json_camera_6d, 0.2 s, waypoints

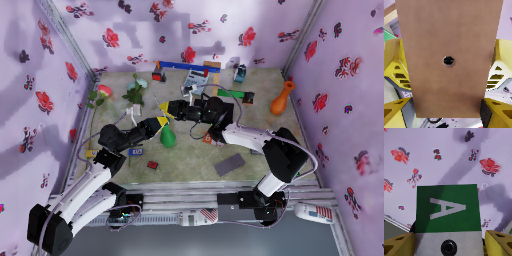R -103 -71 754, -98 -17 -10, -11 2 99, 60. L -100 -25 753, 88 -46 12, 12 -3 -99, 57. Camera 942, -2 -51 -86
{"right": {"position": [-0.103, -0.071, 0.754], "rotation": [0.167, -0.985, 0.040, -0.105, 0.023, 0.994], "gripper": 0.060}, "left": {"position": [-0.100, -0.025, 0.753], "rotation": [-0.461, -0.887, -0.032, 0.118, -0.026, -0.993], "gripper": 0.057}}

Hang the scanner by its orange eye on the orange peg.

{"right": {"position": [-0.103, -0.071, 0.754], "rotation": [0.174, -0.984, 0.041, -0.107, 0.023, 0.994], "gripper": 0.046}, "left": {"position": [-0.100, -0.025, 0.753], "rotation": [-0.461, -0.887, -0.024, 0.123, -0.037, -0.992], "gripper": 0.080}}
